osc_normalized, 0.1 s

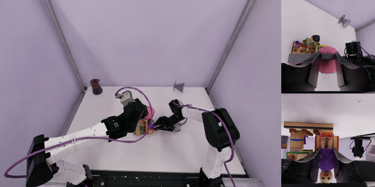R 309 -74 68, -5 62 -79, -100 -10 -2, 27. L 307 18 277, 95 -17 -27, 1 -83 56, 33. Camera -126 16 825, 70 2 -71, 2 -100 -1

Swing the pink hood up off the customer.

[0.000, 0.000, 0.000, 0.000, 0.000, 0.000, 1.00, 0.000, -0.037, -0.020, 0.086, 0.005, -0.004, 1.00]
